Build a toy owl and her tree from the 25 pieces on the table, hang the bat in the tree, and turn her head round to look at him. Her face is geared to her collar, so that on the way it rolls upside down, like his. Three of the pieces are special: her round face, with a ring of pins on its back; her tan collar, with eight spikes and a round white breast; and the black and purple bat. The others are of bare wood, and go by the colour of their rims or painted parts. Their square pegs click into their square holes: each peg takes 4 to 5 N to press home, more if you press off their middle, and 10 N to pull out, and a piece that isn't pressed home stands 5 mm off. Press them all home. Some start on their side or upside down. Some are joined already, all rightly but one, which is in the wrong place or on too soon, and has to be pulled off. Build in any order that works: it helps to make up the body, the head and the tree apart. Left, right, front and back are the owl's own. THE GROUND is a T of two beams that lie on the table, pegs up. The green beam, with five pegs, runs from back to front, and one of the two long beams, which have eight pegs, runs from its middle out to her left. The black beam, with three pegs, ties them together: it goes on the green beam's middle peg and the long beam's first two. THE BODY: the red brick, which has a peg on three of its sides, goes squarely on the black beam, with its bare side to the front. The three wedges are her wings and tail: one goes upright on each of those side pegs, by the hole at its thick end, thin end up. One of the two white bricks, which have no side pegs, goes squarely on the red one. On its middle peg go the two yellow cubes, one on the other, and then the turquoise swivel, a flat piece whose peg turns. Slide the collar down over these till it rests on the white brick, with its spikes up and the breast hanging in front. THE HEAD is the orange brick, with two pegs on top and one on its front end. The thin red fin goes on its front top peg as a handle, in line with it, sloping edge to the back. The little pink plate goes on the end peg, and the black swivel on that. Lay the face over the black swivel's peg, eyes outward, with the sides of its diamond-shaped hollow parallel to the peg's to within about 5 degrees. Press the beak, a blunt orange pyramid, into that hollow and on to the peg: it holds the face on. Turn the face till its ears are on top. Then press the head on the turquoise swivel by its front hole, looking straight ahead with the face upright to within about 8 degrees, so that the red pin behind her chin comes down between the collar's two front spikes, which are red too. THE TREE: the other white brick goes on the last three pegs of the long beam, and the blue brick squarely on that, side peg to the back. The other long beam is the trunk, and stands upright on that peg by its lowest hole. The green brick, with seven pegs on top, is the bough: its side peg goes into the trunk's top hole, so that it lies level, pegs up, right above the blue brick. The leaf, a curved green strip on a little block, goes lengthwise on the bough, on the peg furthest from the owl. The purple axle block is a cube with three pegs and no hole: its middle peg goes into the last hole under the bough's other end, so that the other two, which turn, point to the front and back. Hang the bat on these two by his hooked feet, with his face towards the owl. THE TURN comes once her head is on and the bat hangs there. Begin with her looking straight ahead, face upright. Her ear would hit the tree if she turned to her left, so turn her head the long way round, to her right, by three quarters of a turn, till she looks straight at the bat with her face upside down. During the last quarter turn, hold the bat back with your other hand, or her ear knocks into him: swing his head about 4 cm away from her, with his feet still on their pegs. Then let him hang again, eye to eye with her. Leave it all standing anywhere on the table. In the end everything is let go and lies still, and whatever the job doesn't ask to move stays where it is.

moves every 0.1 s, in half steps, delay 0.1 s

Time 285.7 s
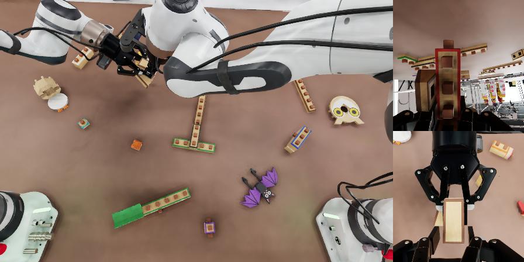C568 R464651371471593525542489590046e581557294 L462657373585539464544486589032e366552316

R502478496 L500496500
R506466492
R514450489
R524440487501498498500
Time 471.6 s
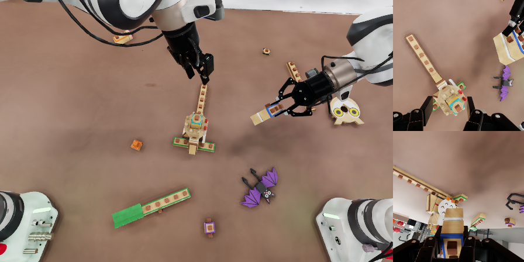C568 R561654336418549471545525414032e624531276 L504626344530595488567470432053e388535284

R360420544469514570490 L558424470583580512500
R371426539472512564490 L556432475573570510500
R384432536475510559490 L551446482565562508500
R414448528481506544490 L531476499548544507500
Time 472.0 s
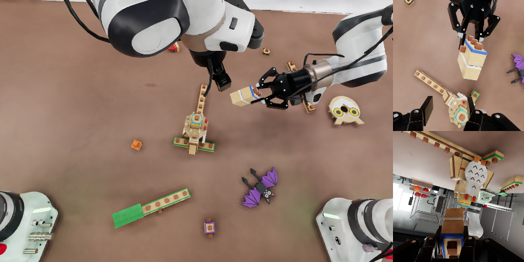C568 R540643341404514476527524407032e621536288 L516617337527595514537503407053e390534278

R439456522486502533490 L518500513534530507500
R466468515491498520490 L502514523522516506500
R484472510494498513490 L498524528514510504500
R495476506496498509490 L497524525509506504500
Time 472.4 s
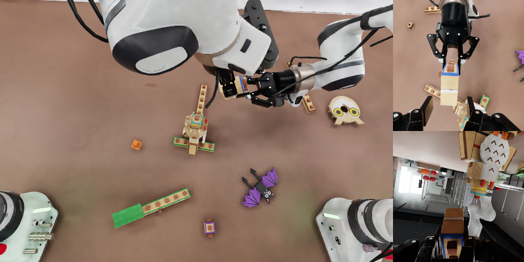C568 R531640344402498479520522405032e619541296 L520615335529593524523517404053e391533276

R498478504497496507490 L495520524509506504500
R500478500497496505490 L493514523509504504500
R500480500497496505490 L492508523509504504500
R500484500 L490504522509504504500
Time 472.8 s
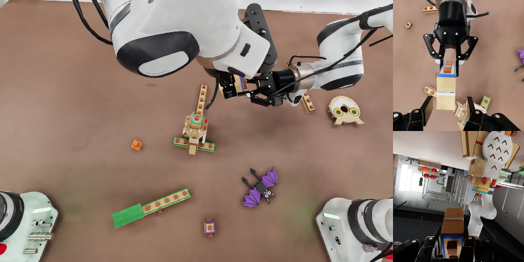C568 R530638345402496479520522405032e619541296 L521617336529593524522518404053e392534277

R502490501 L490504522509504504500
R502496501 L491504518507502503500
L494504513
L497504505
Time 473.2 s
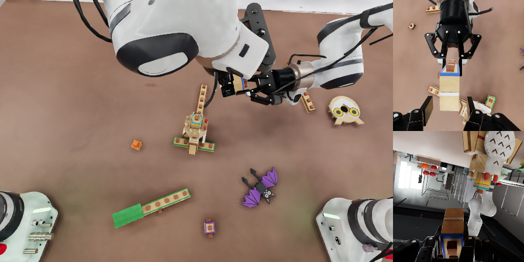C568 R530636345403495478520522405032e619541296 L520617338528592527521521405053e392534277

hold
hold
hold
hold
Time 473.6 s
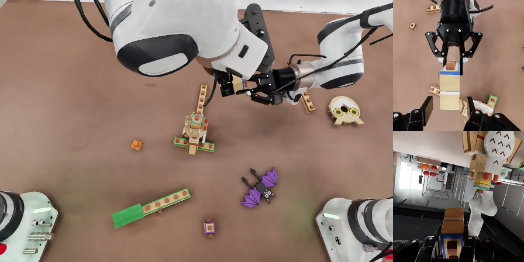C568 R530637345403494478520521404032e619541296 L520617338528592527520522405053e392534278

hold
hold
hold
hold
hold
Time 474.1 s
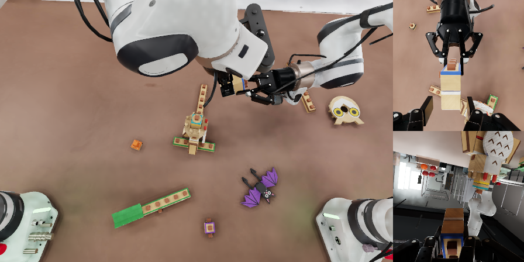C568 R530637345403495478521521405032e619541296 L520617338528592527520522405053e392534278

L498502499
L498506499501500498500
L497510501
L496514500500500496500
L499516502
L500520504
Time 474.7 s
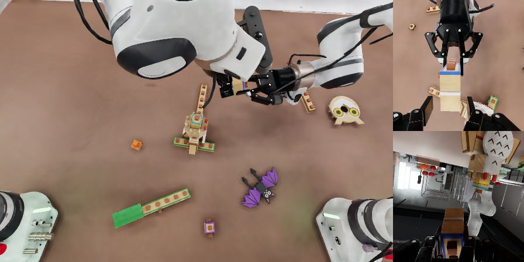C568 R530637345403495477521521405032e619541297 L520619339529592527520522405053e392534278

L504528506
L511536510
L515540511
L516542512
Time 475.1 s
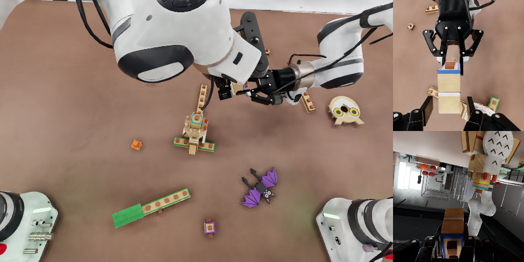C568 R530637345403495477521521405032e619541297 L520623339530592527520522404053e393535279

L516536512
L515530511
L514518509
L513510506
